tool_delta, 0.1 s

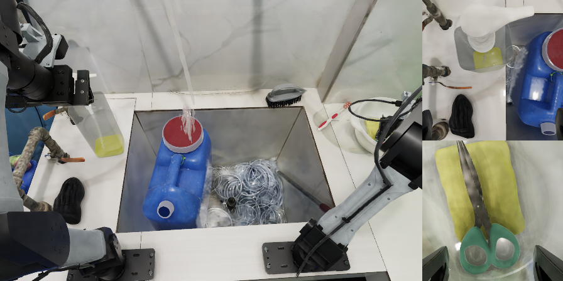R 528 662 449, 15 92 37, 95 -3 -30, 67. L -299 409 375, -3 90 44, 100 1 5, 98. Camera 721, 0 83 55, 100 0 0

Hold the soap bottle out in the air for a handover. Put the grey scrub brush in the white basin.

R503501497499501500499 L500500500
